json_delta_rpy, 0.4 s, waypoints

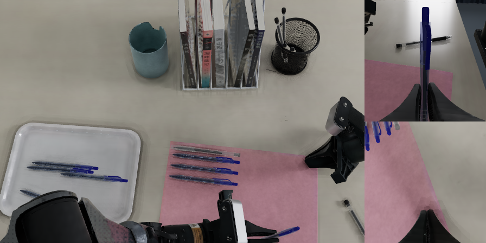R 288 -241 15, -5 69 -72, 80 -40 -44, 0. L 131 -136 60, 11 -93 -36, -99 -12 -1, 7. Camera 3 -4 853, 40 2 -92, 1 -100 -2

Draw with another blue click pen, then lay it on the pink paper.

{"right": {"position": {"x": 0.0, "y": -2.2, "z": -4.0}, "rotation": {"roll": -0.9, "pitch": -0.4, "yaw": 0.0}}, "left": {"position": {"x": 40.0, "y": 0.3, "z": -10.0}, "rotation": {"roll": 1.2, "pitch": 0.4, "yaw": 5.3}, "grip": 0.00}}
